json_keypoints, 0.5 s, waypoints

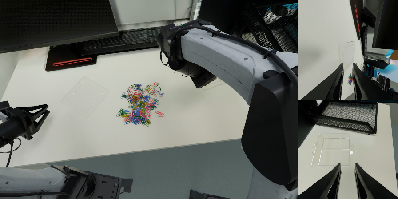R 393 -116 108, 35 -59 -73, -87 -50 -2, 34. L 202 428 76, 83 -21 -52, 49 -20 85, 23. Camera 62 1 553, 43 14 -89, 16 -98 -7
{"right": {"points": [350.5, -44.9, 194.9, 416.4, -102.2, 108.2, 369.6, -129.0, 107.2]}, "left": {"points": [102.6, 453.3, 138.2, 212.2, 423.4, 94.0, 191.1, 431.9, 57.0]}}

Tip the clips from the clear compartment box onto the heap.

{"right": {"points": [348.7, -44.5, 210.7, 418.0, -99.9, 125.5, 371.3, -126.7, 122.0]}, "left": {"points": [102.2, 453.7, 138.1, 212.1, 423.7, 94.4, 191.1, 432.5, 57.3]}}
